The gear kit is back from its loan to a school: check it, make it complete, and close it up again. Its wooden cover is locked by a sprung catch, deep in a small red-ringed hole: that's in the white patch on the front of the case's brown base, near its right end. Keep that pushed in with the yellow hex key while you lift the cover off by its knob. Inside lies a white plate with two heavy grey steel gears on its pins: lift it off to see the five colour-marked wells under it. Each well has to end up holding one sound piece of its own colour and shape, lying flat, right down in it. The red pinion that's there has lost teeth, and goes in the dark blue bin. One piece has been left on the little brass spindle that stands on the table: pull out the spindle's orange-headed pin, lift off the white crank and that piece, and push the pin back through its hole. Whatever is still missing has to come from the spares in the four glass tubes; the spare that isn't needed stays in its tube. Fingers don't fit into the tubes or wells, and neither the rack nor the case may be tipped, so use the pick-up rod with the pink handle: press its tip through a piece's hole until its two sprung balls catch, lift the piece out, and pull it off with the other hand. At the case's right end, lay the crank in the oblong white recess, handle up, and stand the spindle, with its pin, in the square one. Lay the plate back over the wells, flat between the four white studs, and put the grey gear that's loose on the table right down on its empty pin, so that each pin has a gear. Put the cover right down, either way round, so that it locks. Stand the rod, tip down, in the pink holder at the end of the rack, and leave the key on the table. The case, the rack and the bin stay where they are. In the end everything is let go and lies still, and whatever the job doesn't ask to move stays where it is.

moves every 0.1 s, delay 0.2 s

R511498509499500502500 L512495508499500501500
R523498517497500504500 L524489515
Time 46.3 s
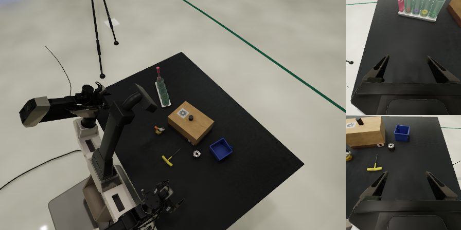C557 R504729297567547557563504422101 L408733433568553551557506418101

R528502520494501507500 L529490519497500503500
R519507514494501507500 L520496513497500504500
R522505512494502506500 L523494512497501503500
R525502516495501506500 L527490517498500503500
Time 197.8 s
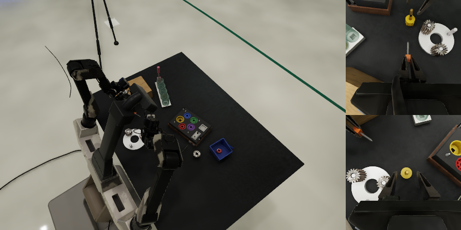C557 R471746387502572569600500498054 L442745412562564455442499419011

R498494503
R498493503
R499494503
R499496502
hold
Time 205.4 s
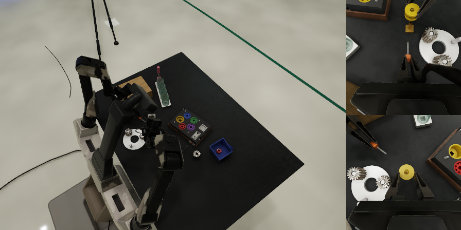C557 R472745387498572570600500503037 L451748405563565456442500418011

R501487503 L517510478
R514493508501496500490 L509506487
R528498514501492500490 L505504494
R539499518502493499490 L506501495
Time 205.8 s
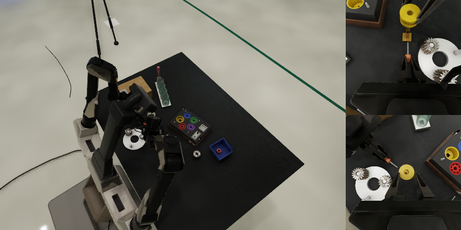C557 R472742387496572569600501505037 L457752396561565455441499419011

R526497512502497499490 L504501496
R524499512501496500490 L502501498
R526502515500490501490
R537502518500492500490
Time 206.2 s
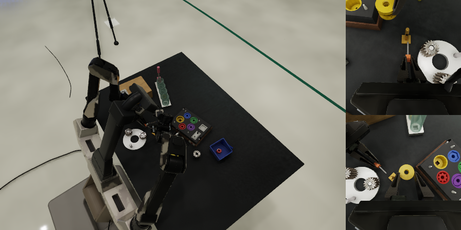C557 R483742392489571569599500515037 L459752395561565455441499419011

R536503518500492499490
R535503518501492500490
R535503518501492500490
R532504516500493499490
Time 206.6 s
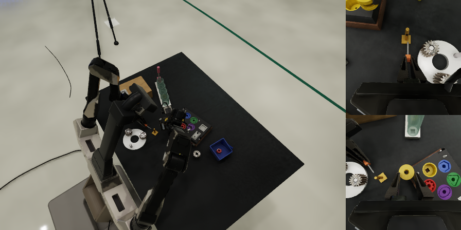C557 R495742397479571567596500530037 L459752395561565454441499419011

R527503515500494500490
R521503512500495500490
R518503510500496500490
R513503509501496500490
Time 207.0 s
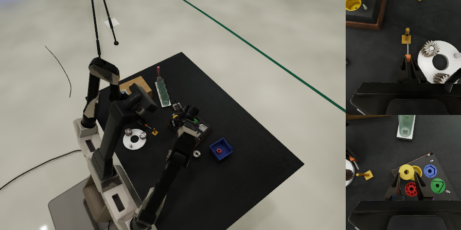C557 R506742402472571564592500540037 L459752395561565454441499419011

R512503508501497500490
R507502505
R504504504
R501506502
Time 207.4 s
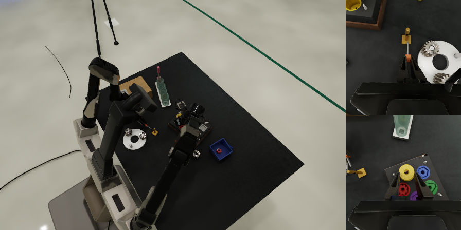C557 R511743405469571563590500544037 L459752395561565455441499419011

R501508502
R501508501
R500508501
R500504501
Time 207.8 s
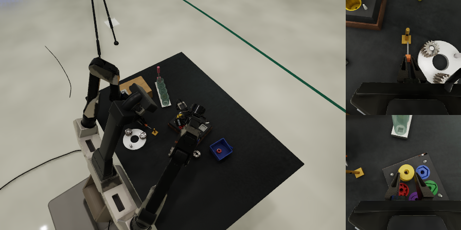C557 R511745405469571563590500544037 L459752395561565455441499419011

R500501502
hold
hold
hold
